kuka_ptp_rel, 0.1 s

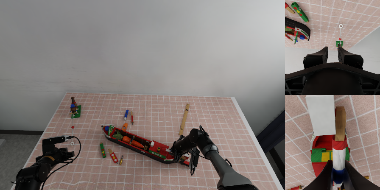R joints 8 92 -61 24 56 107, 307 -180 113, 11 36 -92, -93 37 3, 11. L joints 15 51 -41 -5 41 5, 253 342 216, 68 12 -72, -18 98 -1, 23. Camera -43 -37 890, 70 2 -71, 3 -100 0

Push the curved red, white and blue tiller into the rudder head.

R: GRIP(0.0)
L: GRIP(23.6)
